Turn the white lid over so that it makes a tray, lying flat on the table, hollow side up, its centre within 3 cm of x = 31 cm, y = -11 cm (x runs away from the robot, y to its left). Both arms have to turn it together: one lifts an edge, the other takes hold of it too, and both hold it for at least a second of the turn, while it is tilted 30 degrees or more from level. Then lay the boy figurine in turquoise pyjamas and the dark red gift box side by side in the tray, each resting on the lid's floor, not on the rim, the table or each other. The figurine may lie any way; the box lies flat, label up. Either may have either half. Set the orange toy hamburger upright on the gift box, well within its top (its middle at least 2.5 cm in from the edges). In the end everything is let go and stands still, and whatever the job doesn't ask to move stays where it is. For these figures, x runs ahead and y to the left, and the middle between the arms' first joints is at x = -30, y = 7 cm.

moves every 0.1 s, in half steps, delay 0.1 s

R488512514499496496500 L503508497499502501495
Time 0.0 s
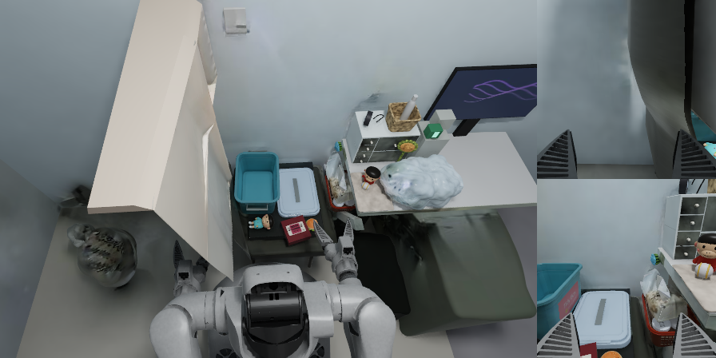C557 R565778383495535593600502504119e554729221 L435778362492536593600505507119e463709208

R478522526496492493500 L507516493497506506495
R467534540496490490500 L510522493497506506491e442496492
R462538547495488489500 L511520495497506506494e427494490
R465536547495488489500 L514518495496508504500
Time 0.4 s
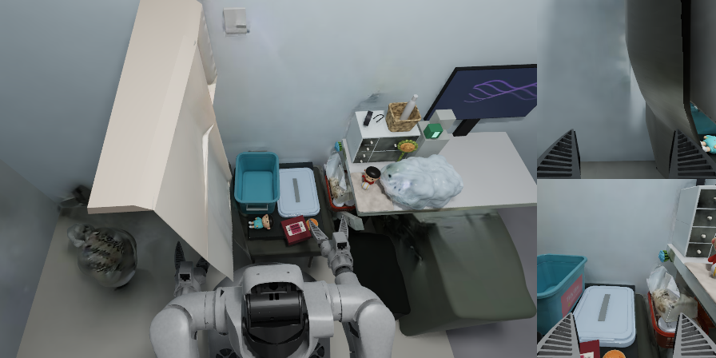C557 R561783389492539592599497510119e557738225 L435781361493537592600508505109e458709207

R465536547495490489500 L514522492497508506490
R462540547492490488500 L513530490496508507489e453500500
R466538543493490490500 L513528493496510507495e448500500
R465538544493490490500 L516528493496510507490
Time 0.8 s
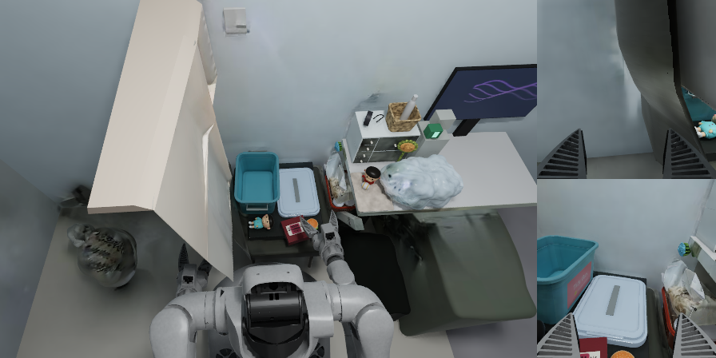C557 R553791397489544589598490517119e562752236 L438786360496540592599512499096e450709207

R461544543490490490500 L514532492496510507489
R465538542490490490500 L512530492496508507495
R466536543490492490500 L513528493497510508490
R462540544488492490500 L516530493497510508489
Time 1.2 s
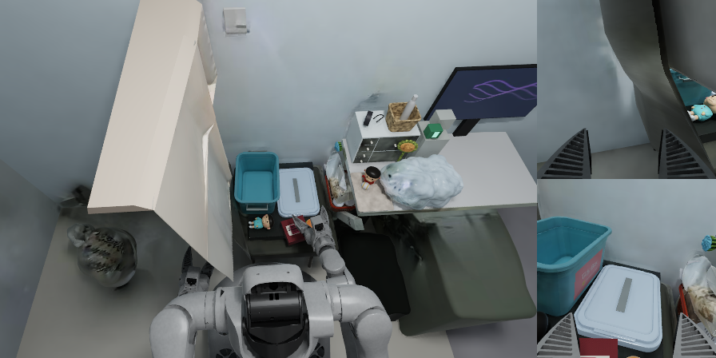C557 R545800404486551585596486525119e565763249 L440792358500543590598517492082e445710207

R466536543489492491500 L516528493496510507495
R468532545489492491500 L514526495497508506491
R467532540488492490500 L513526496497508506491
R471526539489494491500 L511520497498506504500
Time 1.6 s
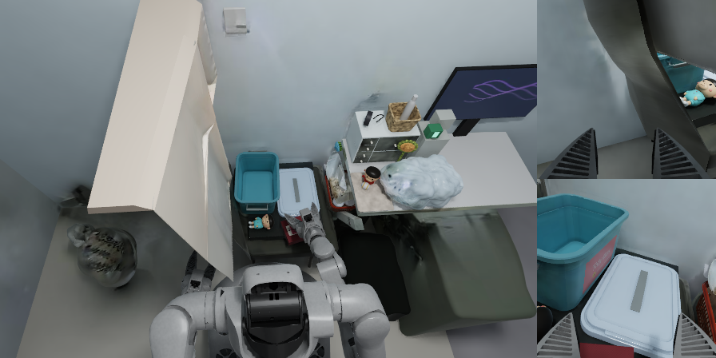C557 R538809411484560578593483532119e566772266 L442798356503545589597522486065e442712208

R479518533492496494500 L510514499498504504500
R484514526493498496500 L509512497498504504492
R485512519494498497500 L506512497500504503491
R487510518496498498500 L504512499500504503495
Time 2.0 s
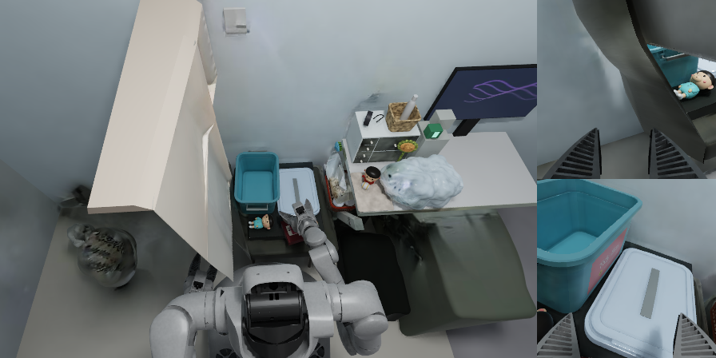C557 R533813416484566574592482536119e565776279 L444801355504547588596524483056e441713208

R488508514496498498500 L504508502
R490508510 L503504500
R491506508496500498500 L503504500500502503500
R491506505 L503504500
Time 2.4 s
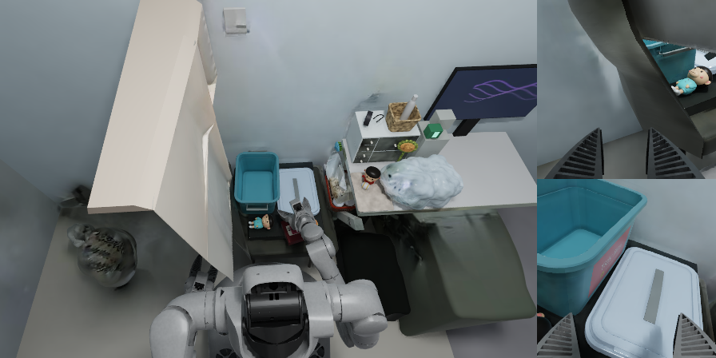C557 R531815419484568572591482537119e564777284 L445803355505547588595525481054e440714208

R493504507496498498500 L501504501
R493506507 L501504501499502501500
R496506507e483500511 L503504500
R498504504e484500504
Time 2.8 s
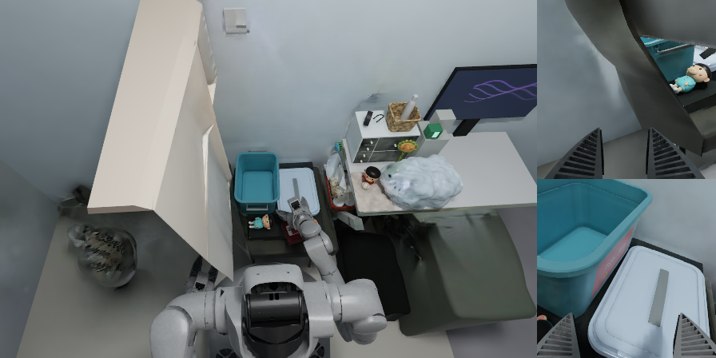C557 R530816420484569570590482538119e563777287 L445803355505548588595526480054e440714208

R494502500
R497500500
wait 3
R498524513503500500500 L504504499501502501500
R497548525507500502500 L506508497504504504500
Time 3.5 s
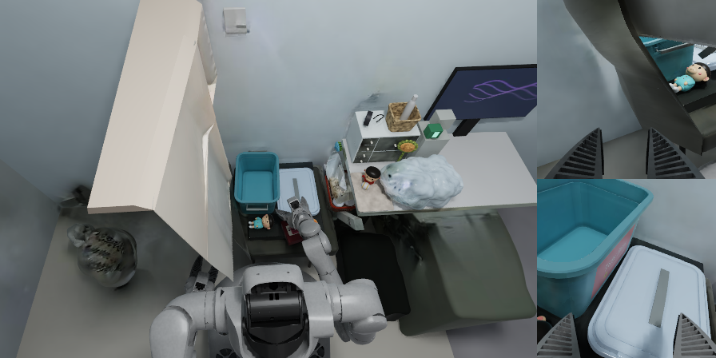C557 R529817421484569570590482539119e561777287 L445804355506548588594527480054e440715209

R498556524 L506508497504504504500
R492552518 L506506497504502504500
R495532513 L507508499506502506495
R500514508 L509510497507504507495
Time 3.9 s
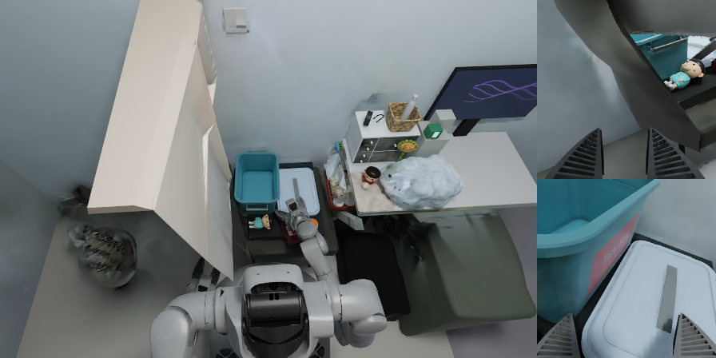C557 R528826425484567572590481538119e560777285 L447806354507546589593530478053e439716209

R520502506 L511514497505506509494
R537498507 L513516496507506510500
R554500504e519500493 L513516496508506509495
R565500504e524500491 L514516495508506509500
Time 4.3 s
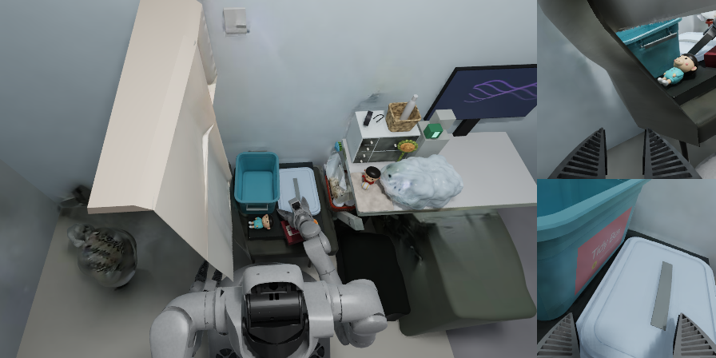C557 R532827426483567572591482538119e561777285 L450809353508543590590537475045e438718210

R557500501 L517514498507506510495
R538498499 L518514499507508510500
R516498499 L517514500505508509495
R508498500 L520516500505508509500
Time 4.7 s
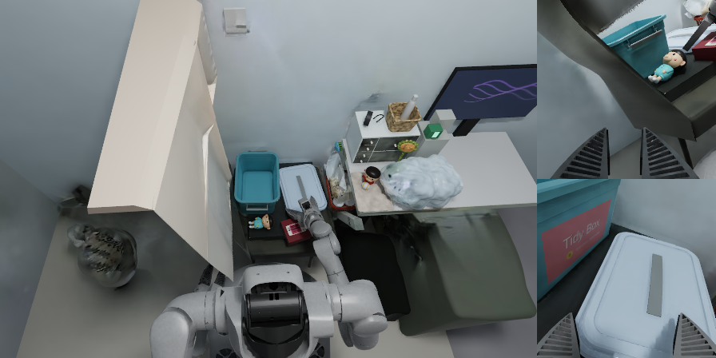C557 R542827427484567572591481538119e565777284 L453813352510539591585544472038e437722211

R502478493 L521514502505508509500
R500460486 L521514502507508507500
R516458488503494492500 L524512505505508509500
R530464494508488482500 L527512505505508509500
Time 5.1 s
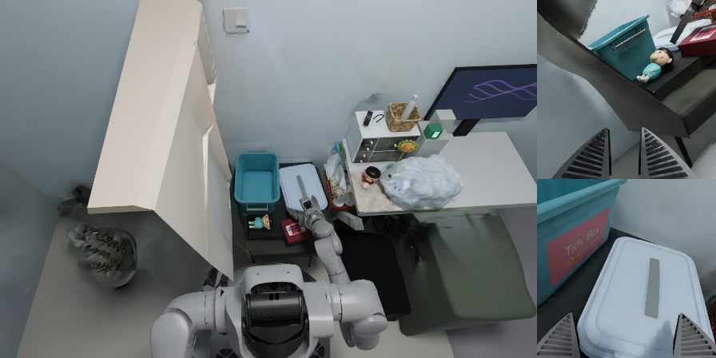C557 R542822426483567573590481539119e567776284 L458816352513537592580550468035e436726213

R542474498511484473500 L525512506505508509495
R545482501513482471500e564486480 L527512508505508509495
R547488500515480466492e566482473 L529508511503510509500
R545494495513480468492 L531506512503510509500
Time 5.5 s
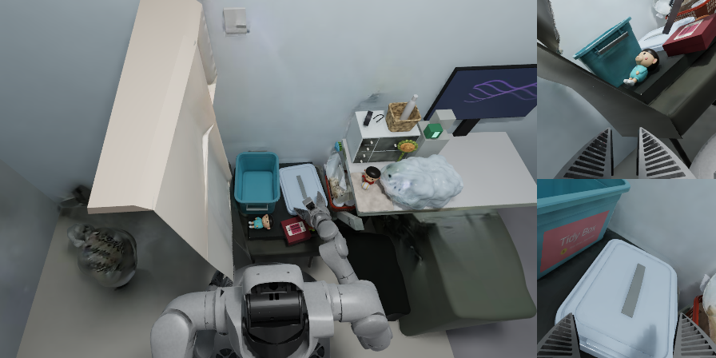C557 R550817426487564576581462545117e579775282 L464819353517536592575556464030e436729214

R544498491513480468485 L532506511501510507500
R547500491513480468490 L531506512501508507500
R546508490513480468484 L534508512500508508500
R546510490515480469490 L534504515500508508500
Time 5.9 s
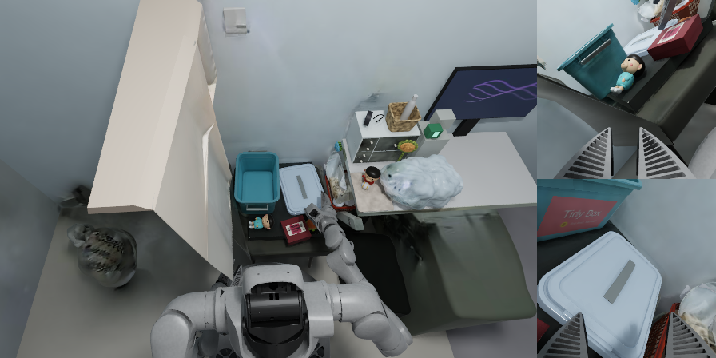C557 R558816425490558581563441550096e591769276 L471821354522536591569560460030e436732216

R541514485515478469483 L534500518500508506500
R539518485513478468489 L532498519498508504500
R533520485513480468484 L532496519498508504500
R531520489515480469490 L532496519500508506500
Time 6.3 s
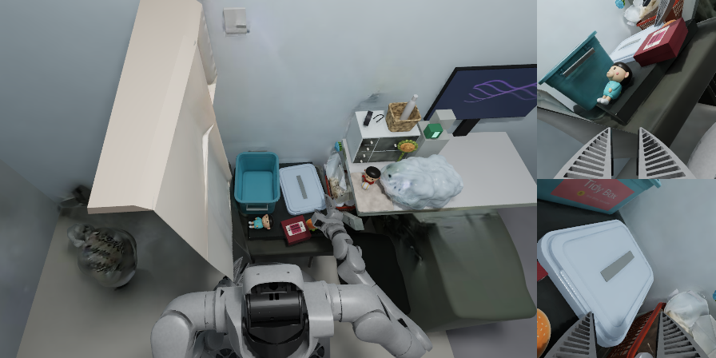C557 R566817424490551585541424550073e601762270 L479822357526538589563563454030e437735217

R526522489515478469486 L531496518498506504500
R523522489513480471492 L528494518498506504500
R512516492508488482500 L515494513
R509516495506488483500 L511494512499502501500
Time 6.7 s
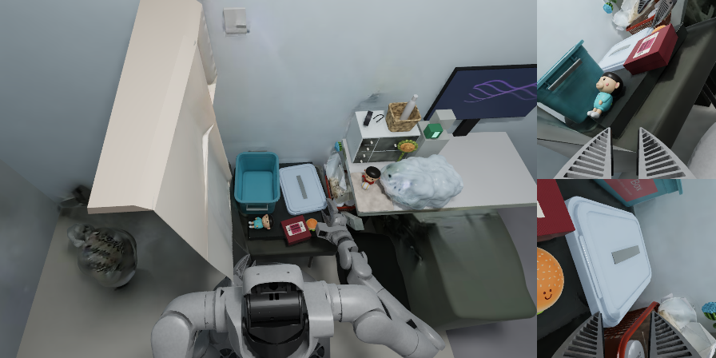C557 R570820422488544589518413546056e608757269 L485821360529540587559564451030e438738218

R507512499509486480500 L514496509
R509514497509486483500 L514494512499502501500
R506508500504492490500 L507496507
R503508500503494492500 L504496507
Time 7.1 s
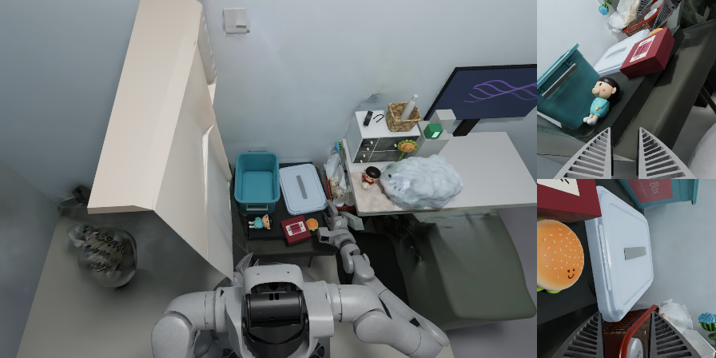C557 R571823422485541590505409542056e611755269 L488821361531541586557564449030e439739219

R501506501506494492500 L506496506499500501500
R501504504506494492500 L507496507
R501504504504494490500 L507496507501502501500
R501502504506492492500 L507498507
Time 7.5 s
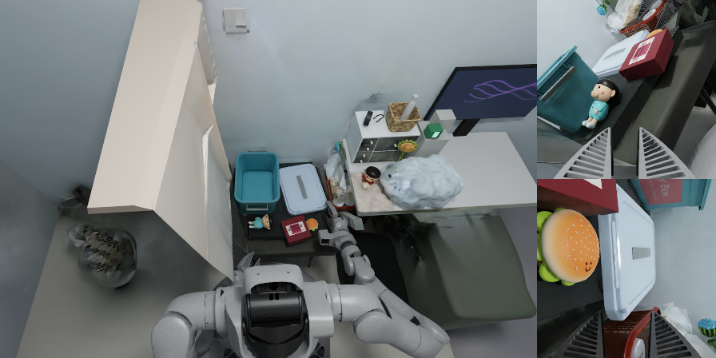C557 R572825422484540590498408540056e611754270 L490820362531542585556564448030e440739219

R501500504504494493500 L507498504
R500500503 L506498503
hold
hold
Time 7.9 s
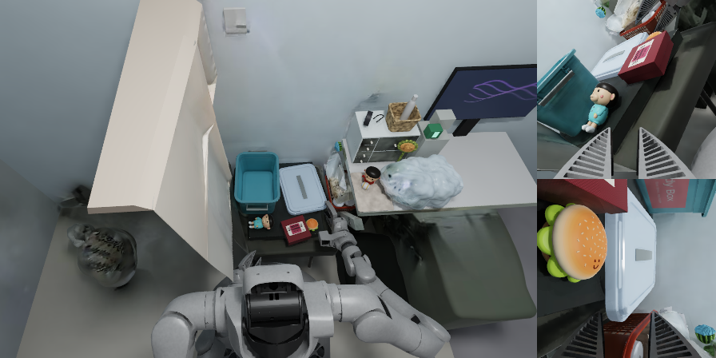C557 R571825422482538591493408538056e612754272 L491820363532542585556565448030e440740220

hold
R497512528
R490524554
R493510548
R492504549
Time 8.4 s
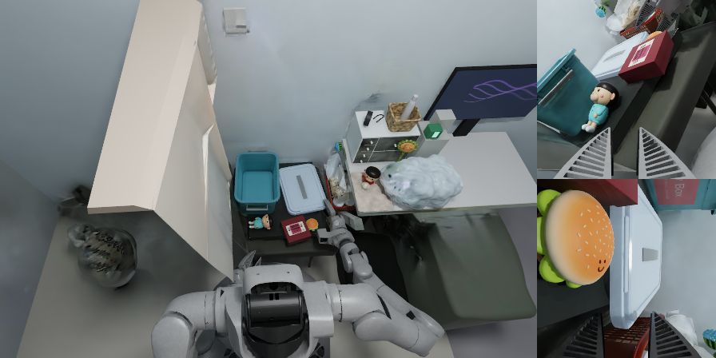C557 R571829427483539590492408538056e610758276 L491820363531542585556564448030e440740220

R487518553
R490512551
R493502539
R494486520508500503486
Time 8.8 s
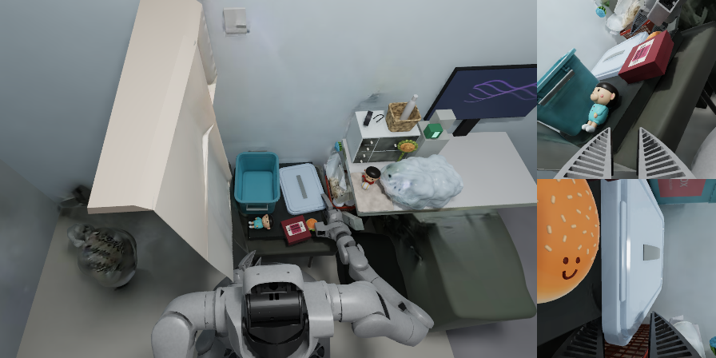C557 R569832435483539591492408538056e606762282 L491820363531542585556564448030e440740220

R494470508517498503486
R496456501523498501479
R499454496524498499487
R502470496514498500465
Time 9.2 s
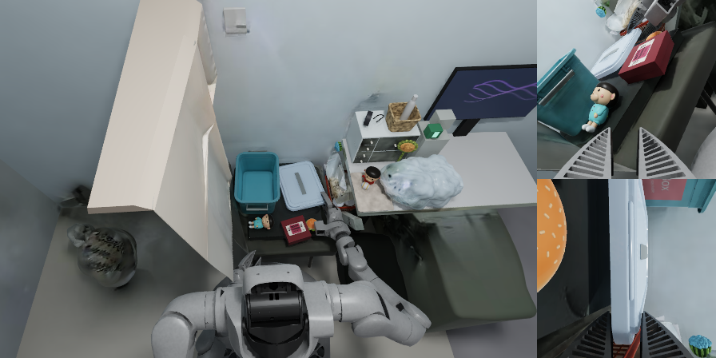C557 R568825437481527595493404526032e605763282 L491820363531542585556565448030e440740220

R503490497503500500472
R497482500506498489474
R494472500512496480474
R492466500516494474474 L507492510504500499500
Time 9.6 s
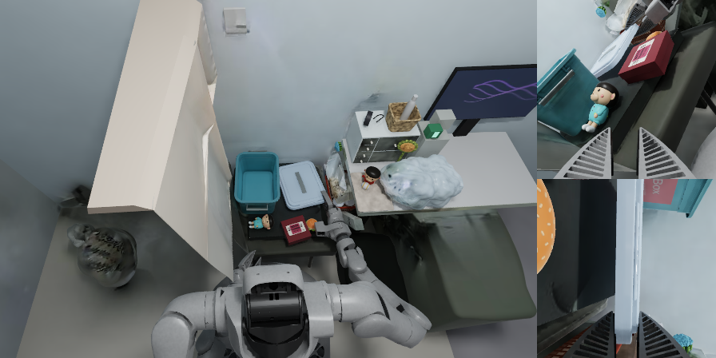C557 R568821437481522596487403520027e605763281 L491820363531542585556565448030e440741220

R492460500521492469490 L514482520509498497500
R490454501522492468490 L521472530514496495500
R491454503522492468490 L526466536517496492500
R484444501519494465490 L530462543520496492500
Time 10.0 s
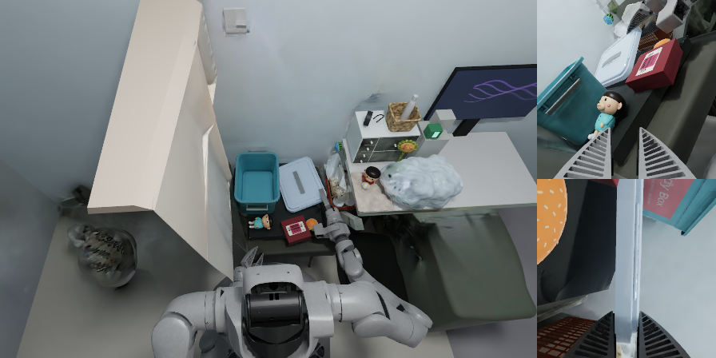C557 R565814436479513597465406505027e606762281 L494816367531535588558566453030e442743222

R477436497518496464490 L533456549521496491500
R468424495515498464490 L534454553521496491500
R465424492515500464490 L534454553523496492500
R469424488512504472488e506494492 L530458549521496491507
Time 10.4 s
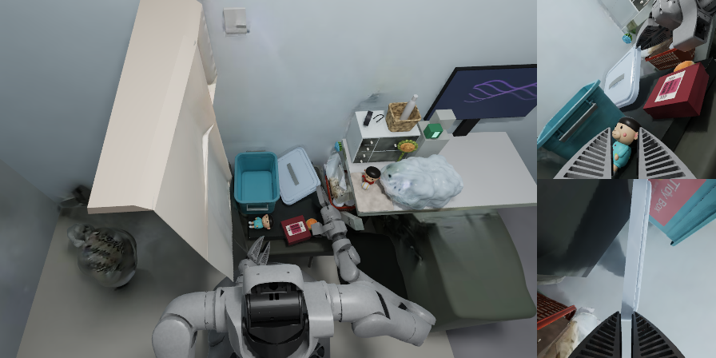C557 R559802435479508598441419494006e609760281 L501808376530521593563569464030e444750227

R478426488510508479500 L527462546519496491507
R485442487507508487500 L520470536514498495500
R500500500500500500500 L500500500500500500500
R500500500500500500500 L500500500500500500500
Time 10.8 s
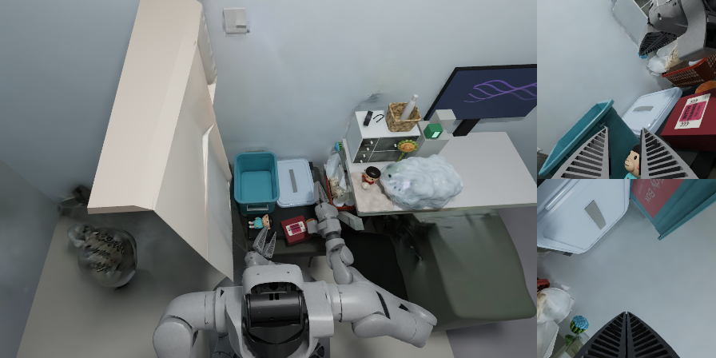C557 R555790433484504599431428491000e610759280 L506802384529510595567569473036e447756232

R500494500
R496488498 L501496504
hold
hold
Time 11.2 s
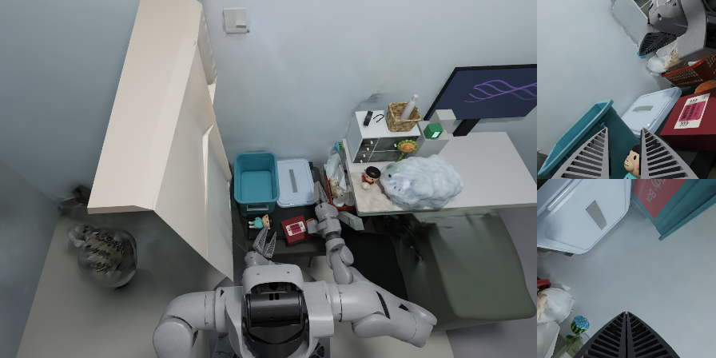C557 R556790433484504599430429492000e610759280 L506802384529510595567569472036e447756232

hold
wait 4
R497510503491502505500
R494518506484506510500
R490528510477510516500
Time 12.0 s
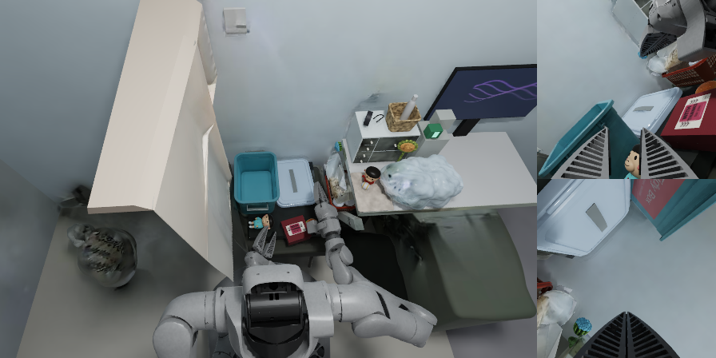C557 R555791433485507599432427495000e609759280 L506802384529510595567569473036e447756232

R488532514473512521500
R485532517470512521500
R485528517470510521500
R485528517471510522500
